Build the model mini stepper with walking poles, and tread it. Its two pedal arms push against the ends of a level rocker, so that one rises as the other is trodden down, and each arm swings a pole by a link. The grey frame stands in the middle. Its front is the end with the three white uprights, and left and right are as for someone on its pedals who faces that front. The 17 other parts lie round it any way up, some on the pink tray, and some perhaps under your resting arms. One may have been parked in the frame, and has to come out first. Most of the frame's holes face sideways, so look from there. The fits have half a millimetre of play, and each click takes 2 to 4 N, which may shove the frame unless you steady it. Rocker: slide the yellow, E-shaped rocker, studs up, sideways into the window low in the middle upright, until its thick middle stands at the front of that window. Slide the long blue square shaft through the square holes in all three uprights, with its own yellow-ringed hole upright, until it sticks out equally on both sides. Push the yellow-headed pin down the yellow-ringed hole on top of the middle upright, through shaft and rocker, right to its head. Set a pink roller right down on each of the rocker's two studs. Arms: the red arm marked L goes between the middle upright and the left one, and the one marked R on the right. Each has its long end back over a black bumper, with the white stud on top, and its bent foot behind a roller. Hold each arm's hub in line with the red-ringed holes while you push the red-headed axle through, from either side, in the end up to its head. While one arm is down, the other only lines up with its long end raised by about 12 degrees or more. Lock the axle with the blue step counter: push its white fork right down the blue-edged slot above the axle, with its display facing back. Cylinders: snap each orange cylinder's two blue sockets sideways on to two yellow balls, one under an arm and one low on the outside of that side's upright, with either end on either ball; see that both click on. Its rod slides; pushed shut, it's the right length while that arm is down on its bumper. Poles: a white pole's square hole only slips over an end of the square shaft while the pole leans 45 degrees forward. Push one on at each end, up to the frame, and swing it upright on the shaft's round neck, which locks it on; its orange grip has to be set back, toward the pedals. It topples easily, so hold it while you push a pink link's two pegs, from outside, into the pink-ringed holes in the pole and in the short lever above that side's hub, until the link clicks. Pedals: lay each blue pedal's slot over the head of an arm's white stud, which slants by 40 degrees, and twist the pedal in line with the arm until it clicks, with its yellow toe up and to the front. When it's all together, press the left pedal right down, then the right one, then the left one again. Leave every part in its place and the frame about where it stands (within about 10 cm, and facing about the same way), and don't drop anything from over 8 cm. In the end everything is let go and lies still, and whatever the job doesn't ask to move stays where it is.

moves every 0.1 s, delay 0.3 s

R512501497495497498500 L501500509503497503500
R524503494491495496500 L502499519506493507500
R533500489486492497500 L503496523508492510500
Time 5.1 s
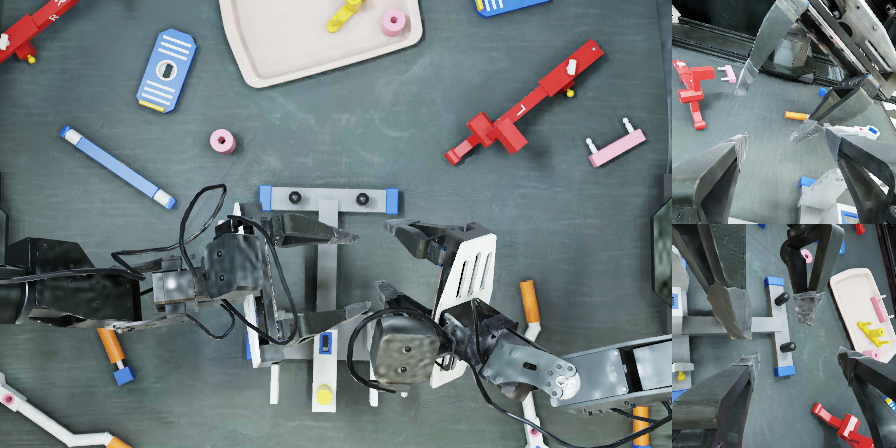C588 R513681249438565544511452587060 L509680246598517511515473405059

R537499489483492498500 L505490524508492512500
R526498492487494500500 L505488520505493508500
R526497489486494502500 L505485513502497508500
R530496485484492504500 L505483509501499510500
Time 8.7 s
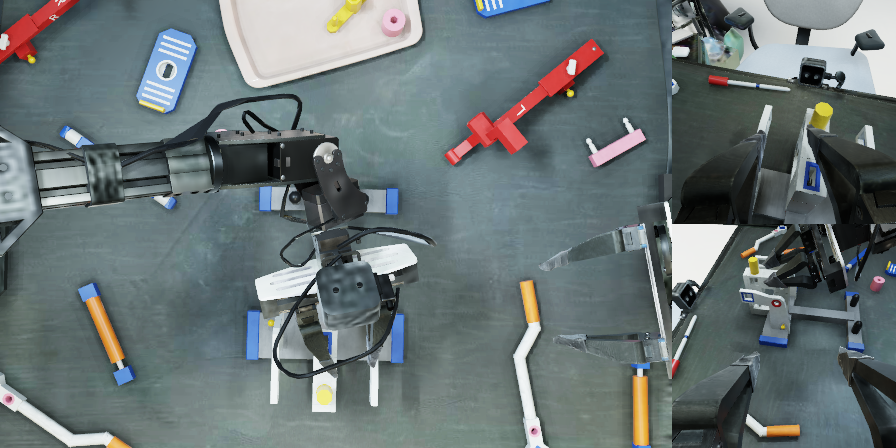C588 R551671238409538484483500599060 L507687221514537408403489481031

L496486509495507495500
L497487509495505495500
L497487509496505495500
L497487509496505495500
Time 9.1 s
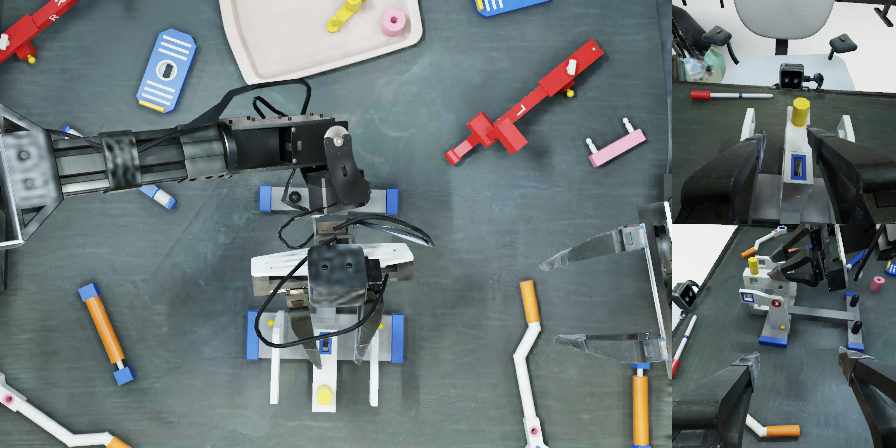C588 R551671238409538484483500599060 L504686222506531405401491491031

L497488508496505495500
L499489507497502496500
L502491506498500496500
L503490505499499496500
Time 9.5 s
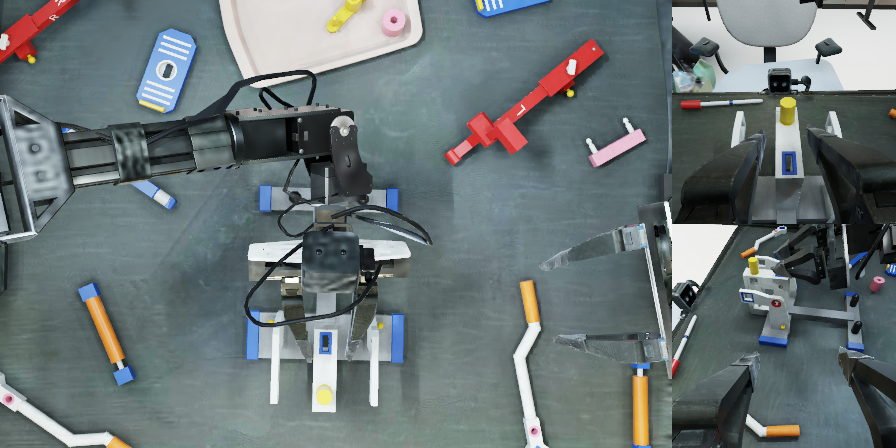C588 R551671238409538484483500599060 L501685224498526404400494500031

L503490504499500497500
L504490505499499497500
L503490504499499497500
L502492503
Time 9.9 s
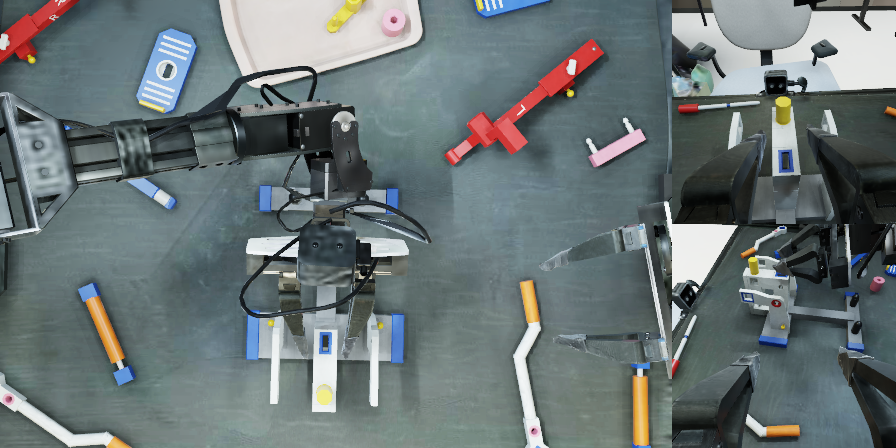C588 R551671238409538484483500599060 L501684224497525403400495502031

L502492503
L501493501
L501494501
L501496500
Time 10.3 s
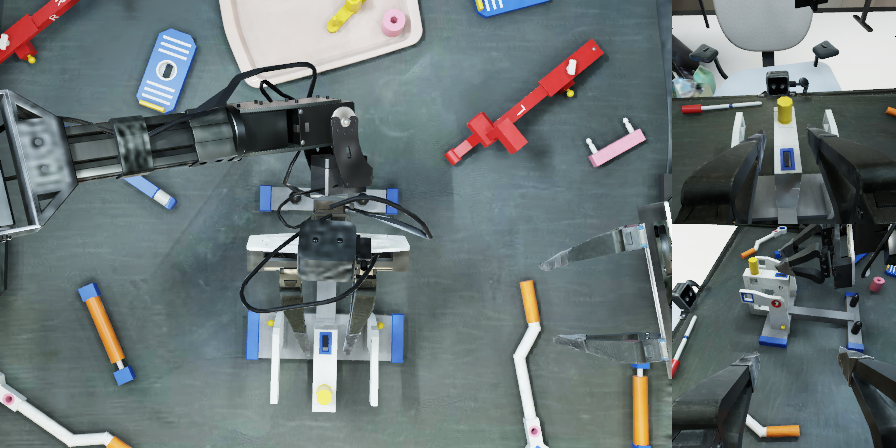C588 R551671238409538484483500599060 L501684225498525403400496501031

L500497499
hold
hold
hold
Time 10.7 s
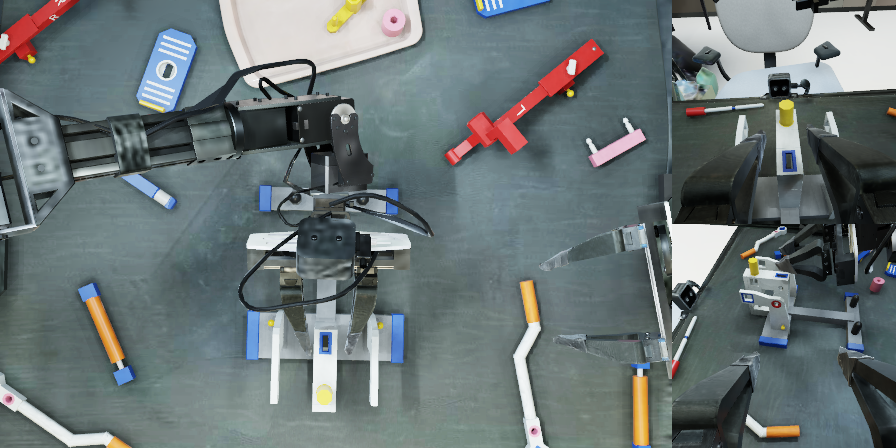C588 R551671238409538484483500599060 L502682226498524403400498501031

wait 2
L499505490
L498509482
L497509482
L496510481
L496509482499502501500
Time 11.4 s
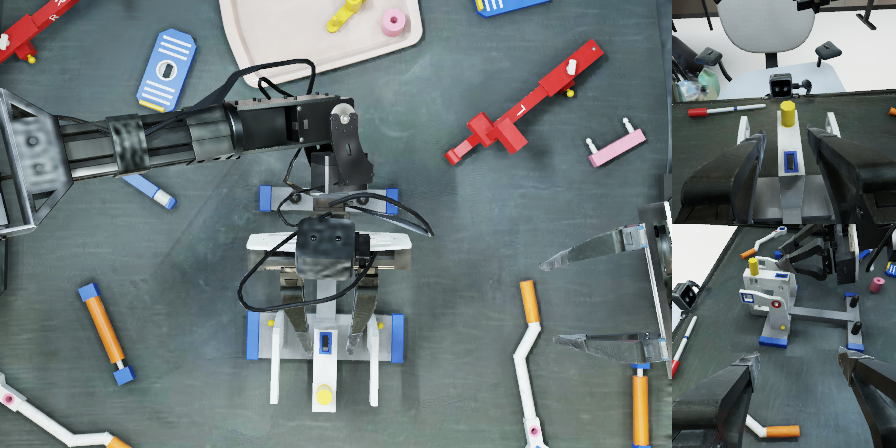C588 R551671238409538484483500599060 L502682225499525403400499500031

L496508484
L496509486
L496510487
L496510487
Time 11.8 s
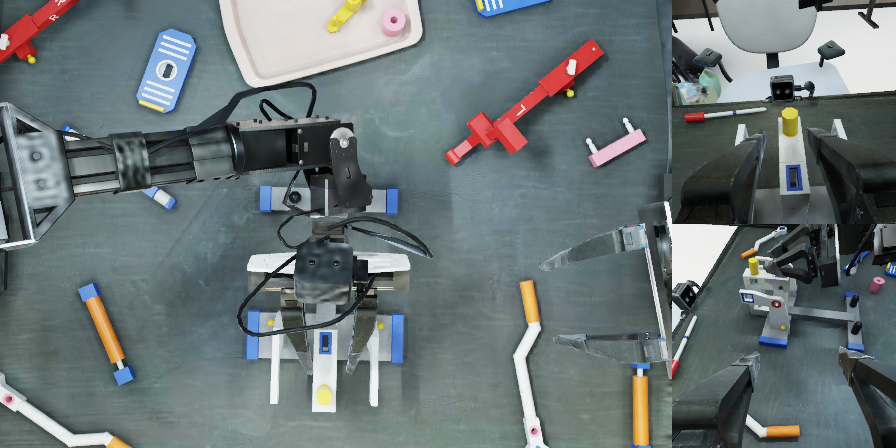C588 R551671238409538484483500599060 L502684220499524403400500501031

L496510487500501503500
L497510487500500503500
L496510487500500503500
L495509490500501503500
